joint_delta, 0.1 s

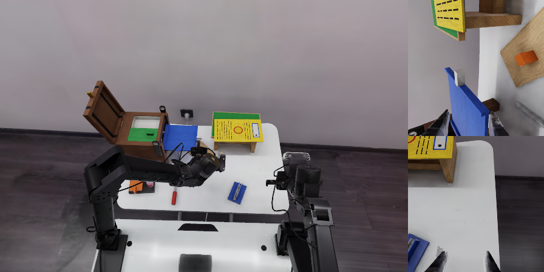R joints -1 25 32 -49 -1 -1, 200 -305 229, 74 0 -67, 0 -100 0, 30. L joints -60 105 57 1 -49 51, 321 3 160, 86 -2 -51, -51 1 -86, 34. Camera -185 -49 1007, 57 4 -82, 3 -100 -2

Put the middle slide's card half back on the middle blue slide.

R500500500500500500501 L477599530687409567501
